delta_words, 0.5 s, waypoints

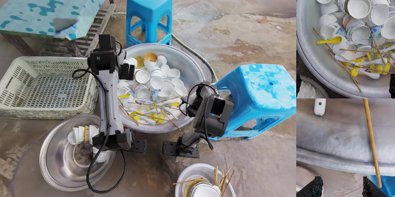R 294 822 312, -1 99 -14, 71 11 69, 44. L -120 533 403, 5 88 48, 100 -2 -8, 94. Camera 1101, 1 89 45, 100 -2 0

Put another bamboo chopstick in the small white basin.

R left 24 down 52 away 58 tipaway 8 ccw 14 close 1 L right 0
